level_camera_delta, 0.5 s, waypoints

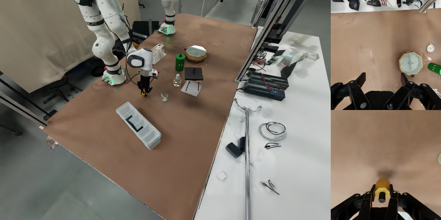R -191 814 728, -19 94 -29, 83 0 -55, 38. L 504 413 1459, 0 100 -6, -55 -5 -84, 88. Camera 857, -1 82 57, 100 2 0

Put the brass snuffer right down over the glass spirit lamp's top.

R617436567501432501462
